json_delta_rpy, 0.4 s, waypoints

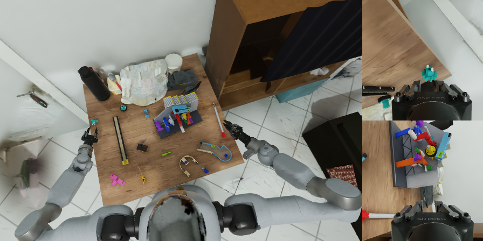R 460 -294 174, 77 57 -28, 34 0 94, 26. L 534 526 54, 87 7 -49, 15 90 40, 34. Camera 78 -21 1264, 36 -2 -93, -8 -100 -1

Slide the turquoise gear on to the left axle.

{"right": {"position": {"x": 0.1, "y": -0.1, "z": 0.0}, "rotation": {"roll": -0.1, "pitch": 0.0, "yaw": 0.0}, "grip": 0.26}, "left": {"position": {"x": 5.9, "y": 12.1, "z": -12.5}, "rotation": {"roll": 0.1, "pitch": 0.0, "yaw": 0.1}, "grip": 0.34}}
